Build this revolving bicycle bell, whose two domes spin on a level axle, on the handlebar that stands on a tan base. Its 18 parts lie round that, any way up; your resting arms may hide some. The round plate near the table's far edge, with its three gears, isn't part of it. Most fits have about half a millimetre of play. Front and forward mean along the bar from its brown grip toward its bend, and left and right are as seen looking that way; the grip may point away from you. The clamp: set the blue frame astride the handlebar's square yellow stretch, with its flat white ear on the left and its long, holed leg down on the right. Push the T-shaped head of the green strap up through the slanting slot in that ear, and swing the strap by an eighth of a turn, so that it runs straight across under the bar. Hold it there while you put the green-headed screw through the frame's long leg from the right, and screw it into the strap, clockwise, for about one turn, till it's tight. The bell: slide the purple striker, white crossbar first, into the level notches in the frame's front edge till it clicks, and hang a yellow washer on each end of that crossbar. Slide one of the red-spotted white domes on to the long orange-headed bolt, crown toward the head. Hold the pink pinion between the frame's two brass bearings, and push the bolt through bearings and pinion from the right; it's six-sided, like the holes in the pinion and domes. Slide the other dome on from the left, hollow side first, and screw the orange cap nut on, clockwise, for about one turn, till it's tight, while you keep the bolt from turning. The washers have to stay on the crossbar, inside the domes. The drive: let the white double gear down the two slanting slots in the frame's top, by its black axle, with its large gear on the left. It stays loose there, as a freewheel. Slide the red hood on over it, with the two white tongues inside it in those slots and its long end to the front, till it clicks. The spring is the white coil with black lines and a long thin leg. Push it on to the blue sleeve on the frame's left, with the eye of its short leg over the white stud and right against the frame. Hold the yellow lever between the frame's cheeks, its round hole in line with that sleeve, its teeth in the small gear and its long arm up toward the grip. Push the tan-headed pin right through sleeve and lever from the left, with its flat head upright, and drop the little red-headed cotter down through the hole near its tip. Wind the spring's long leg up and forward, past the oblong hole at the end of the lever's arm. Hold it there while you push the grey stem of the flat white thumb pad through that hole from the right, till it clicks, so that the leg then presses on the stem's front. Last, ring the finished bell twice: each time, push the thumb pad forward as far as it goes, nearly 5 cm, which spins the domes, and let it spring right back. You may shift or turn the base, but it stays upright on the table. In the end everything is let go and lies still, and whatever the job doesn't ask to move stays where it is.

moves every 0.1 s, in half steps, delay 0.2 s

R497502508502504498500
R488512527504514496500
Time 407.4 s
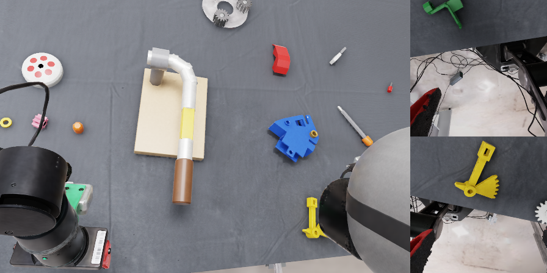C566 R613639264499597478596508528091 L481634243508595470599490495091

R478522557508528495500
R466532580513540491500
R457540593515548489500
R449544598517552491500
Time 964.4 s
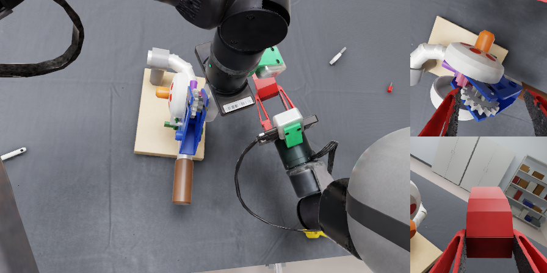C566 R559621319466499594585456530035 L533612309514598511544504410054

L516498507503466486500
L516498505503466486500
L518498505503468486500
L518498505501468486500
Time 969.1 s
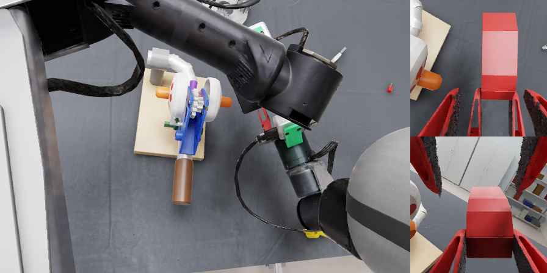C566 R559621319466499594585456530035 L554611317524582552585456530054

hold
L504502504
L508506507
L510506507
L510506505
L508506505502500500500
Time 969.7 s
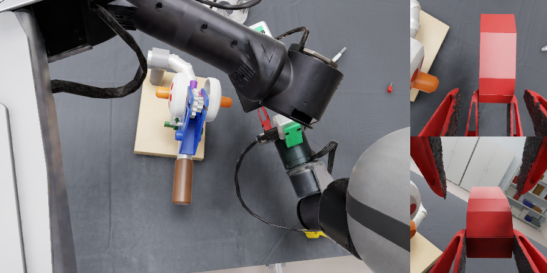C566 R559621319466499594585456530035 L555612318524582552584456531054

L506508504
L504508502
L504506504
L504506504
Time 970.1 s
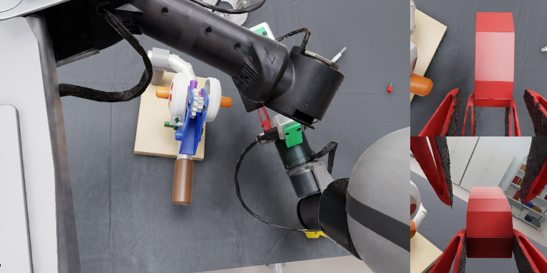C566 R559621319466499594585456530035 L556613319524581553584455531054

L504506502
L502504500
L502504502
L502504502
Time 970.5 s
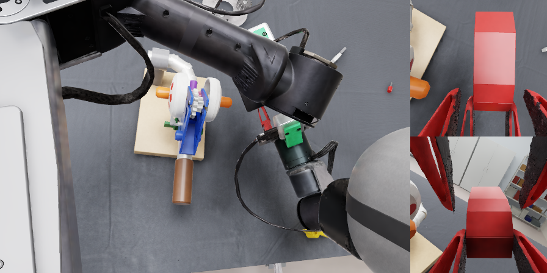C566 R559621319466499594585456530035 L557614320524581553584455531054

L502504502
L502504502
L502504502
L502506502
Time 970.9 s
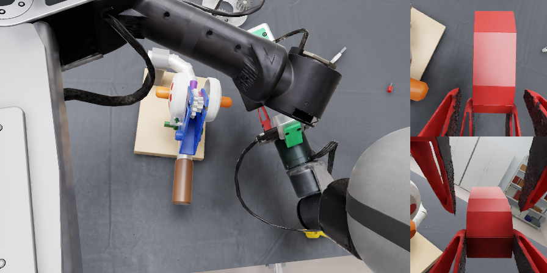C566 R559621319466499594585456530035 L557615320524581553584455531054

L502504502
L502504502
L502504502
L502506500
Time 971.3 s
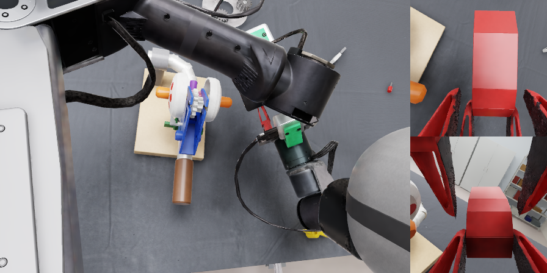C566 R559621319466499594585456530035 L557615321524581553584455531054

L502504500
hold
hold
hold
